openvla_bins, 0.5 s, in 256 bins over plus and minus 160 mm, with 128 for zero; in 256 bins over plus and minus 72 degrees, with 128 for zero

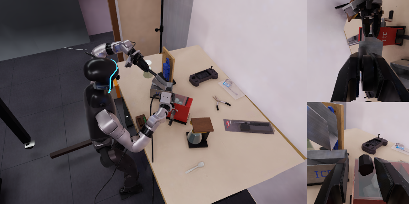R 98 -41 1045, 35 -69 64, 93 22 -28, 36. L -33 -173 989, 67 74 1, -46 41 79, 15. Camera 965, 0 -64 -77

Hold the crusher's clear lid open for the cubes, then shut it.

110 152 85 128 123 118 151 129 139 116 144 142 139 0
